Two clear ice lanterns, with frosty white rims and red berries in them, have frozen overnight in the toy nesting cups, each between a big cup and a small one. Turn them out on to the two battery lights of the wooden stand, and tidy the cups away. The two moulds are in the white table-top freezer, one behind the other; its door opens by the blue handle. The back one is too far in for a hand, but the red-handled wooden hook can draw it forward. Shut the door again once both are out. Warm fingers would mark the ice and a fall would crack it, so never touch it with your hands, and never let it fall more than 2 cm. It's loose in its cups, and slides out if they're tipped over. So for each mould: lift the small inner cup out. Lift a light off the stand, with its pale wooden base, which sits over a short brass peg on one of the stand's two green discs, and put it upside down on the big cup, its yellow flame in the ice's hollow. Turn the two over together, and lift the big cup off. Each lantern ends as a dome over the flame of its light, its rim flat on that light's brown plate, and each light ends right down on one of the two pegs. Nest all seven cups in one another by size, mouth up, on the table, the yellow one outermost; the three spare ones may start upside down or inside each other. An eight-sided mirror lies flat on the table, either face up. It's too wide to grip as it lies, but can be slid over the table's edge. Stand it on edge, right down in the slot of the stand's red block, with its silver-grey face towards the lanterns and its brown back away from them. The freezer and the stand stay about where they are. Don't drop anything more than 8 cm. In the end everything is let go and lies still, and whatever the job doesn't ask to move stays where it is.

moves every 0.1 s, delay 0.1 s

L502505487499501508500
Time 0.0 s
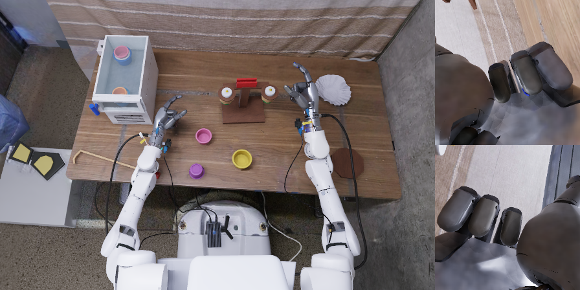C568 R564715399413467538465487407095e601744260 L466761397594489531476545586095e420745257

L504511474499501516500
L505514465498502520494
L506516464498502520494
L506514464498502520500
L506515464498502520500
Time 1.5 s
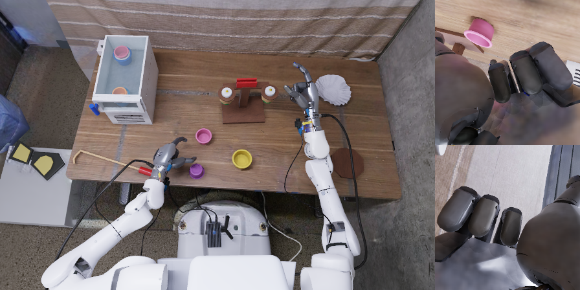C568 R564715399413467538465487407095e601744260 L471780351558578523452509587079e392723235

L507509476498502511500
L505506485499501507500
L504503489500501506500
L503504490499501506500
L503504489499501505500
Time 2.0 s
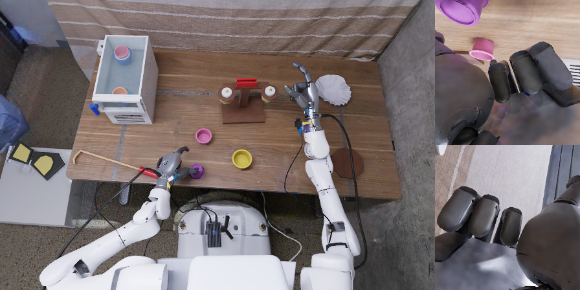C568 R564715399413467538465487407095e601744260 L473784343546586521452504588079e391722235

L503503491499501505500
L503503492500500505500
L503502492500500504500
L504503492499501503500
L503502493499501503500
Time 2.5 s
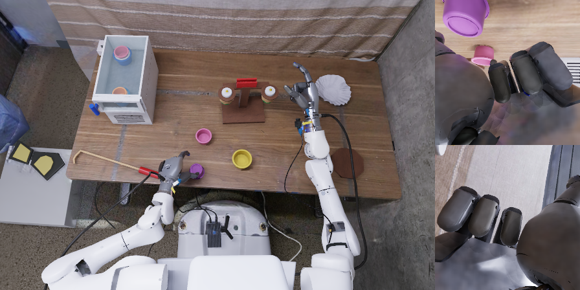C568 R564715399413467538465487407095e601744260 L473785339539590520453500588079e392723236

L502501496
L501500498
hold
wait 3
L505508498
L508514498
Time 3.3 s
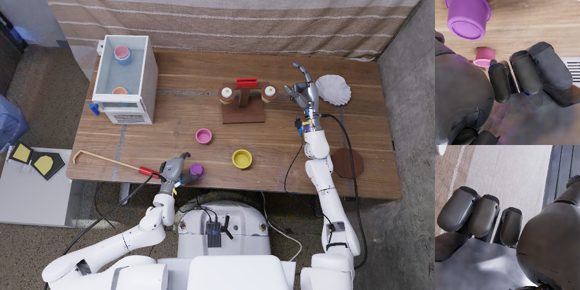C568 R564715399413467538465487407095e601744260 L474786338537591520453499588079e392724236

L509517497
L505510499
L503509500
L501508502
L501509501
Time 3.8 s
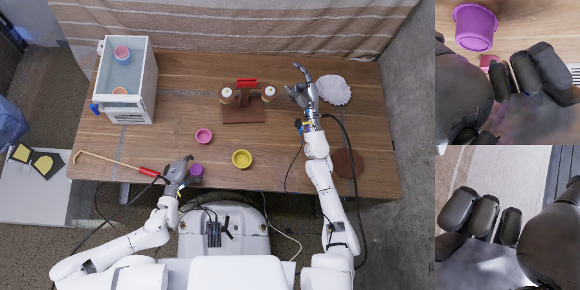C568 R564715399413467538465487407095e601744260 L477792337537591519453500588079e395727236

L500505501
L500505501
L500507501
L500508501
L500507501
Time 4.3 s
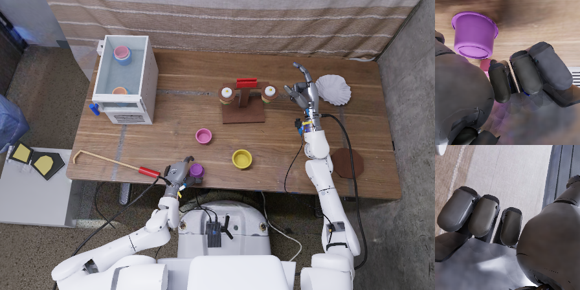C568 R564715399413467538465487407095e601744260 L477795337537591519453500588079e395729236

L500504501
L500502501
L500500501501500501460
L501500501501500501460
L501500501500499500479
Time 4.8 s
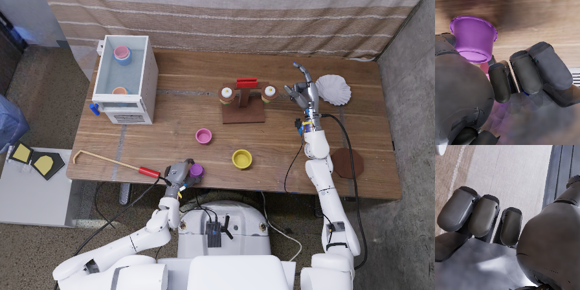C568 R564715399413467538465487407095e601744260 L477796337537591520453500588051e396729236

L500500501500499500484
L499500501500500500484
L499500500500500500484
hold
hold
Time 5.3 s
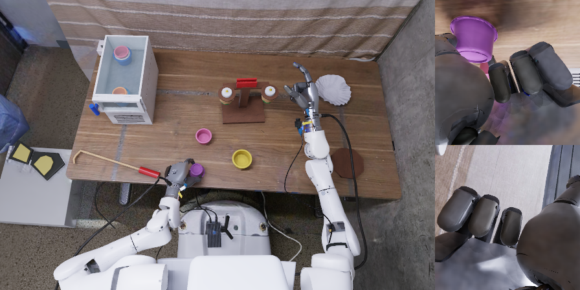C568 R563715399413468538464487408095e602744258 L477796338537591520453500588051e396729236

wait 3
R493507489500501497500 L501491500
R486513477500501493500 L501483501499500498490
R482518470499501492500 L503477501498500497490
R489511481499501495500 L501485501
R489511481499500495500 L505490501497501495490
R486513476499501493500 L507493501494500491490
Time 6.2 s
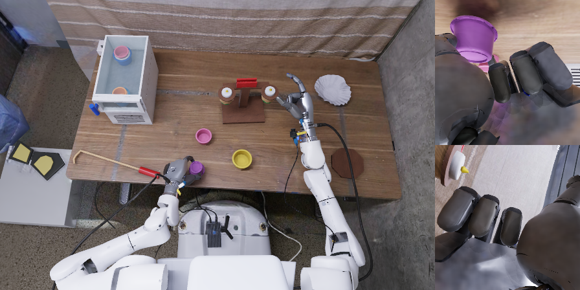C568 R556721388411479540461491408095e604745250 L478790337542589515453508588051e394727236

R483517471499501492500 L507489504494500489490
R489511481499501496500 L504492504497500493490
R490510482499501496500 L503493504497500494490
R486513476500501493500 L505494502494500491490
R482517470499501492500 L506491503493500489490
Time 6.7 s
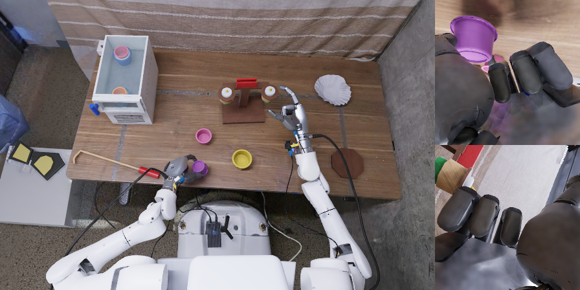C568 R550727378410488542458495409095e607745241 L481787338554584507455522587051e394726236

R489512481499501496500 L502494504496499494490
R489511481499501496500 L502494504496499494490
R486513476500501493500 L506494502494500491490
R481517470499501492500 L506491505494500490490
R488512482499500496500 L503494504496499494490
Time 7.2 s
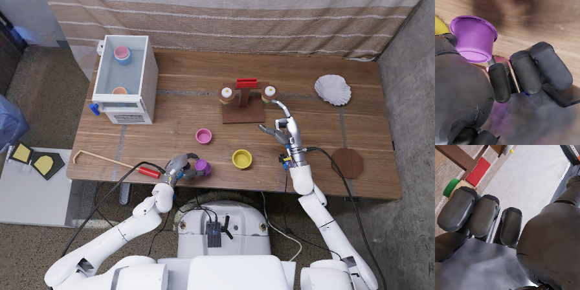C568 R543733367411499545455499411095e609744232 L483784339566575499459537583051e394726236

R487512481499500496500 L503493504496499493490
R485514476499501493500 L506492503494500491490
R481518469498501492500 L505491505494500490490
R488512480499500496500 L503494505497499493490
R487512480499500496500 L503493505497499493490
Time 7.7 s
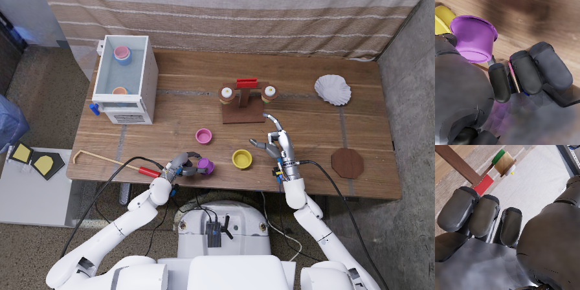C568 R537739357411508546454502411095e610742224 L485781340575566493463549579051e394727236

R485514476499502493500 L506493502494500491490
R480518470498501492500 L506492504493500489490
R487511480499500496500 L503493505496499493490
R488511480499500496500 L503493505496499494490
R485515476499501493500 L506492503494500491490
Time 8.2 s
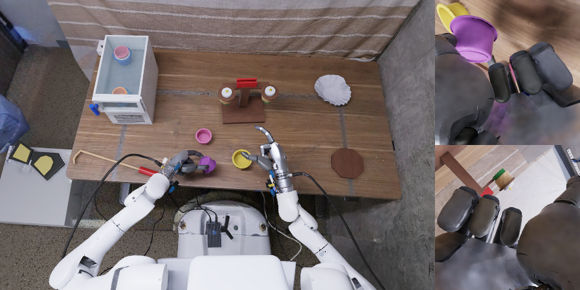C568 R530746346415519548452508413095e610741217 L488778340584552486472564572051e396729236

R480519469498501493500 L506491505494500489490
R487512480498501496500 L502494505497499494490
R495505492 L504492505495499491490
L509489504491500486490
L509487507490499484490
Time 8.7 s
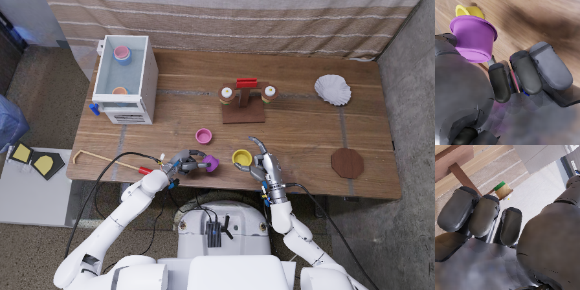C568 R525750340416525549452509413095e610740213 L491775341591536481483575564051e398731238

L508487508490499484490
L508487507489499484490
L508488507489499485490
L509487508490499484490
L509487507490499484490
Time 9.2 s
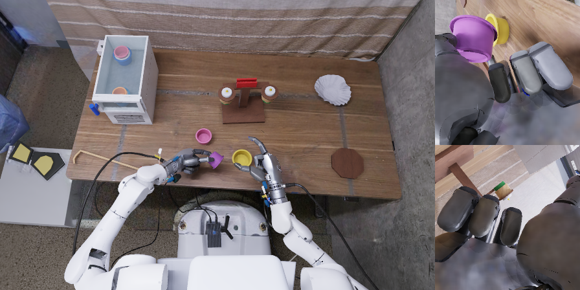C568 R525750340416525549452509413095e610740213 L496769343597506478505588547051e403736241

L509488506489499484490
L509488506490499484490
L509488507490499484490
L510488506489499484490
L510488505489500484490
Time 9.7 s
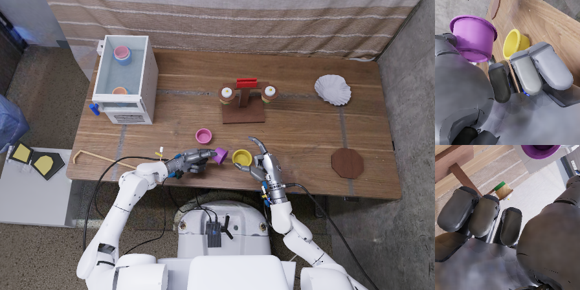C568 R525750340416525549452509413095e610740213 L501763345594472483532591527051e410742245

L510488505489500483490
L510489505489499483490
L511489505489499484490
L510489504490500485490
L508490504492500487490
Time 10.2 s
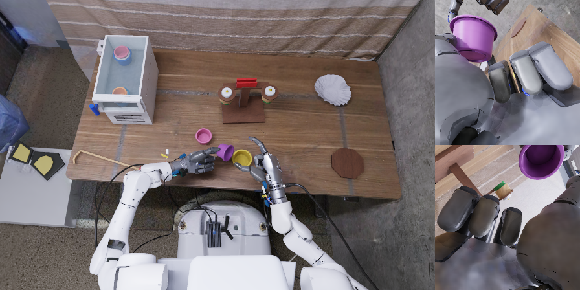C568 R525750340416525549452509413095e610740213 L505759347584447491554584512051e416745247

L507492504494499490490
L505495502496500494490
L504495502496500494490
L504494503496500493490
L505493502495500492490
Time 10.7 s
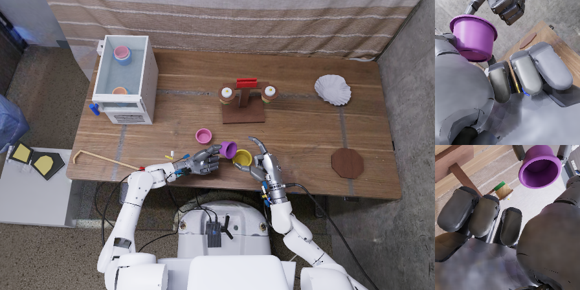C568 R525750340416525549452509413095e610740213 L508756348577436496564577505051e420748248

L506493502495500491490
L504496502497499494490
L502498501
hold
L500498501
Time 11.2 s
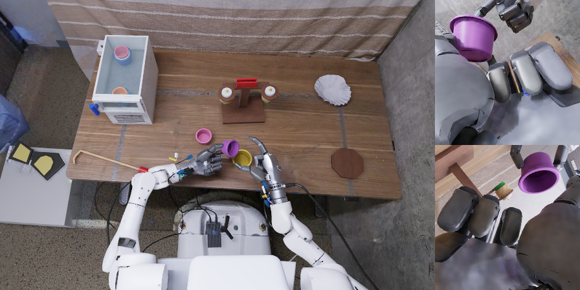C568 R525750340416525549452509413095e609741214 L509755348572430500570572501051e423749248

L500498501
L500498501
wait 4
R490501503
R483501506
R480501507
R486501505
R489504504
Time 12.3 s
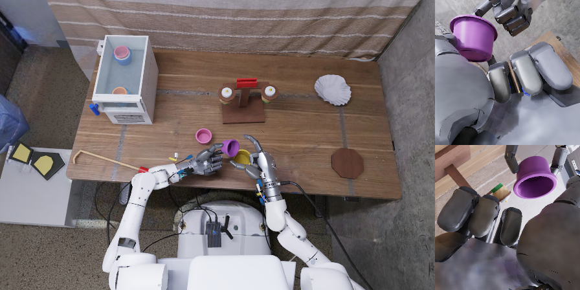C568 R520750342416525549451509413095e606744216 L509755348572430500570572502050e423749248

R491506504
R491506504
R494503502
R495503502
R494505503
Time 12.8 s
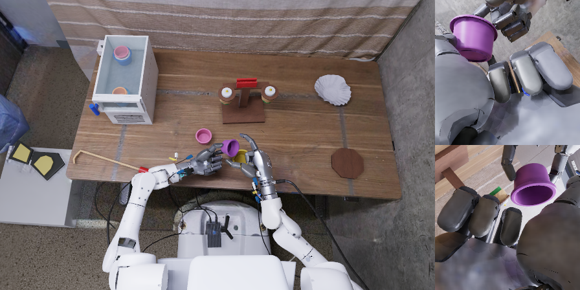C568 R517752344416525549451509413095e603746218 L509755348571430500570571502050e423749248

R493506503
R493505503
R495503502
R497501500
hold
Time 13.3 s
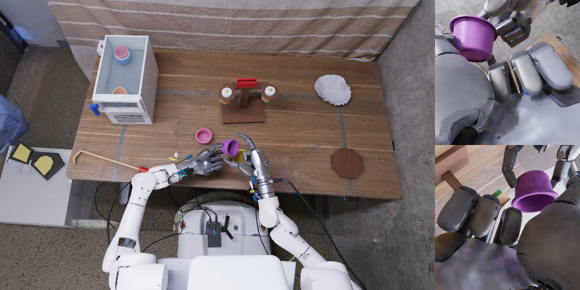C568 R515753345417525549451509413095e602747219 L509755348571430500570571502050e423749248

R498500499500499500460
R498500499500499500460
R499500500500499500478
R499500500500499500486
R499500499500499500486
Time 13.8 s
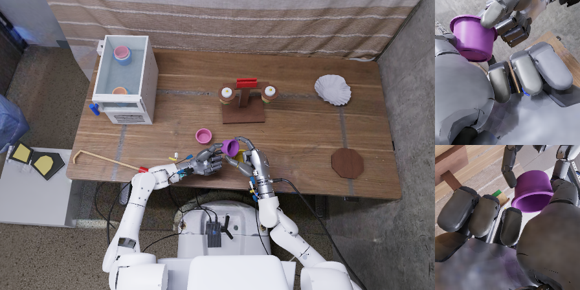C568 R515753345416524549452508413064e602747219 L509755348571430500570571502050e423749248

R499500499500499500486
hold
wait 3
L500500500500501501526
L500500500500501501526
L500500500500500500517
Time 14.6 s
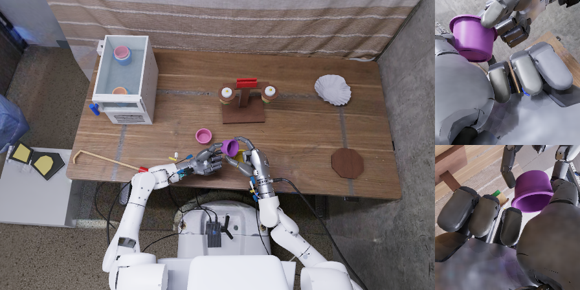C568 R514753345415525547453508412064e602747219 L509754348572430500570572501068e423749249

R502500502
R502500502
R502501501
hold
hold
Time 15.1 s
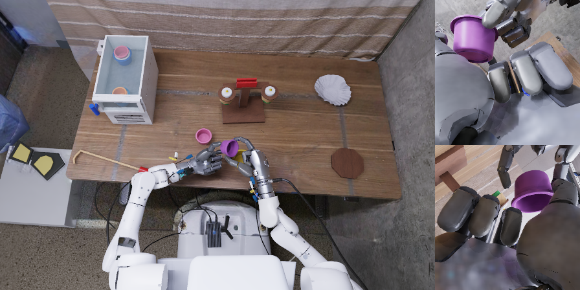C568 R515754345416525548453508412064e602747219 L508755348571430500570571502070e422748249

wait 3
L489511500
L479521499
L480521500
R506494498500500499490 L482515499504499507500
R512488495499500498490 L481511497510498512500
R500498505497498492490 L479508495512497514500
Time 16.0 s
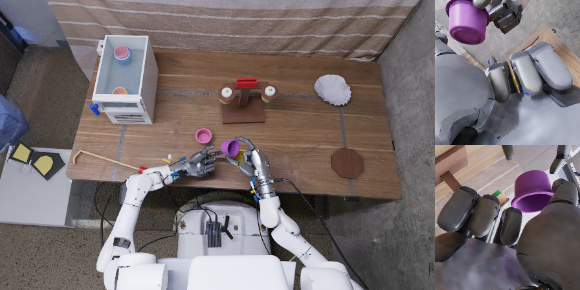C568 R517752344416526548453508412064e603747220 L500763348577436497564577508070e418746247

R486511517494497486490 L483505493512497514500
R487507514496498491490 L490503495508498508500
R485505514497497492490 L490502495508499508500
R480514518495496487490 L488504495510498512500
R485508515496498491490 L490502497507498509500
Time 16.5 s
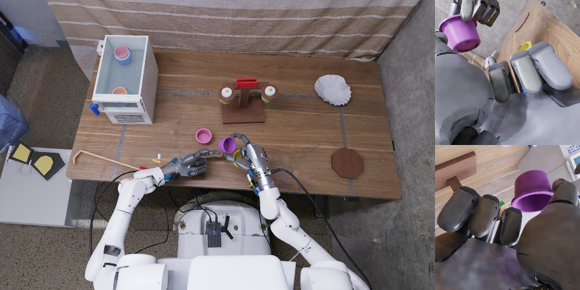C568 R511759353422549540459509409064e602748230 L493765346589455490546585526070e411743241

R483507515496497492490 L490502495508499509500
R480514518494496488490 L487504495511499512500
R485508515497497491490 L490502497508499509500
R484508515497497491490 L491503497508500508496
R480517519494497487490 L488504496511500512500
